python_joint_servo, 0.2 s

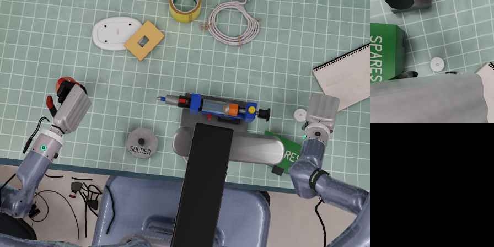R joints 46 -71 21 -103 3 65 -64, 444 -311 94, 5 18 -98, 98 -21 2, 53, tips -13 58 149, -28 124 146, -27 76 81, -46 82 80, -64 89 75. L joints -12 -52 -20 -119 83 53 99, 388 352 251, 53 50 -68, 69 -73 0, 54, tips 14 56 146, 28 126 144, 26 80 79, 43 82 74, 61 89 69. Camera 141 7 1386, 18 2 -98, 13 -99 0
right.servo_j([0.807, -1.246, 0.360, -1.800, 0.049, 1.129, -1.121])
right.gripper.move(0.053)
right.move_thumb(-0.013, 0.058, 0.149)
right.move_index(-0.028, 0.124, 0.146)
right.move_middle(-0.027, 0.076, 0.081)
right.move_ring(-0.046, 0.082, 0.080)
right.move_little(-0.064, 0.089, 0.075)
left.servo_j([-0.215, -0.901, -0.347, -2.083, 1.442, 0.927, 1.721])
left.gripper.move(0.054)
left.move_thumb(0.014, 0.056, 0.146)
left.move_index(0.028, 0.126, 0.144)
left.move_middle(0.026, 0.080, 0.079)
left.move_ring(0.043, 0.082, 0.074)
left.move_little(0.061, 0.089, 0.069)

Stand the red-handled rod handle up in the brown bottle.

right.gripper.move(0.058)
right.move_index(-0.028, 0.123, 0.146)
right.move_little(-0.063, 0.089, 0.075)
left.servo_j([-0.211, -0.884, -0.350, -2.099, 1.436, 0.932, 1.722])
left.gripper.move(0.061)
left.move_thumb(0.014, 0.057, 0.146)
